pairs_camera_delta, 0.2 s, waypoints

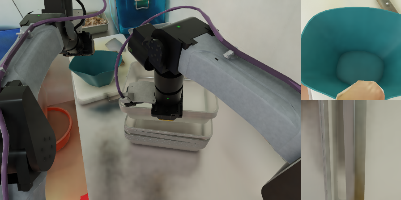R 41 30 525, 3 48 88, 11 -87 47, 8. L -219 -167 656, -5 -9 99, 100 -5 5, 33. Camera 595, 0 -70 -71

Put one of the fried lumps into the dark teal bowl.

R: position x=+2 y=-3 z=-7 rotation rx=+0.5 ry=-0.1 rz=+0.5 grip=-8 | L: position x=+2 y=+5 z=+3 rotation rx=-0.9 ry=+0.4 rz=+0.3 grip=-5
